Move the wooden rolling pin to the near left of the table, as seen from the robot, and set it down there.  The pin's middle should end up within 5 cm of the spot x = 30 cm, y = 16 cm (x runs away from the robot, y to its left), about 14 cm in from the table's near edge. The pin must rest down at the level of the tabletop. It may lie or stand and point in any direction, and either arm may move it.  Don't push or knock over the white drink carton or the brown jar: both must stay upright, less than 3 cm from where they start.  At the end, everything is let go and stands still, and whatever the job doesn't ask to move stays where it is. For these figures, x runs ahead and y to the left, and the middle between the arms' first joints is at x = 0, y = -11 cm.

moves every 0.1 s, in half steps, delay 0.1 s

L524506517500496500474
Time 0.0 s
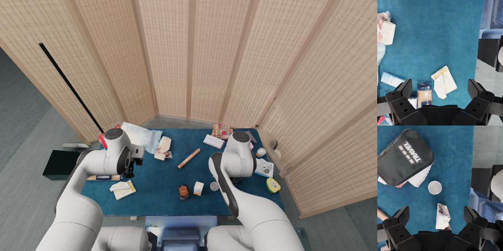C552 R560720338501600498502498400085e560634221 L433715338499600502503502400085e436634219

L547510536500494500474
L550512539500492500478
L567518548497490499488
L576524556497486497500
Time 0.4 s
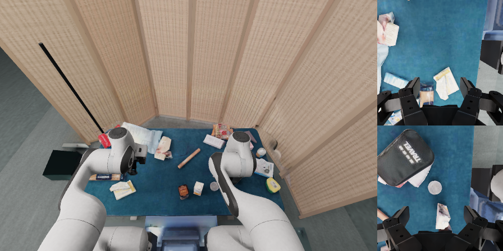C552 R560720338501600498502498400085e560634221 L437716342497600503505503400059e437632222

L587526565497482497500
L572524555497486497500
L574524556496484495500
L577526558496482495500
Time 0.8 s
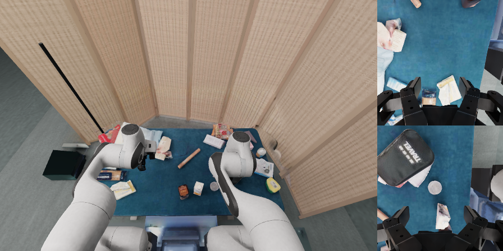C552 R560720338501600498502498400085e560634221 L447718349497600503511503401059e438629231

L583528564496478495500
L571524553496482495500
L576528554496482495500
L579530557496480495500
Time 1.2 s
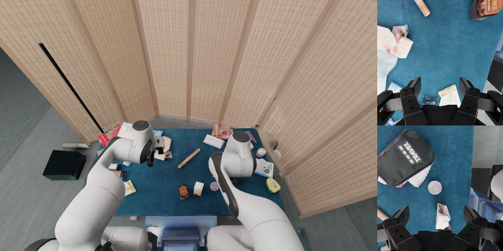C552 R560720338501600498502498400085e560634221 L456721356497600503519503402059e439627240

L585532563496476495500
L573528552496480495500
L576532554496480495500
L576534556497478497500
